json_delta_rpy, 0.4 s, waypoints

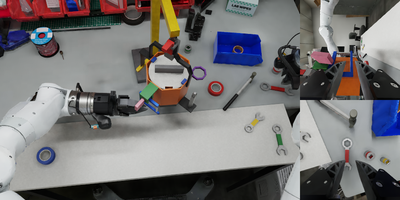R 547 -476 70, 11 -5 -99, 95 -28 12, 25. L 436 39 161, -11 -99 -1, 2 1 -100, 23. Camera 94 51 899, 44 -4 -90, -8 -100 0

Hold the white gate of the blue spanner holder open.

{"right": {"position": {"x": -4.2, "y": 1.2, "z": -28.9}, "rotation": {"roll": 0.0, "pitch": -0.2, "yaw": 0.0}}, "left": {"position": {"x": -2.1, "y": 9.5, "z": 0.0}, "rotation": {"roll": 0.0, "pitch": -0.1, "yaw": 0.0}, "grip": 0.32}}
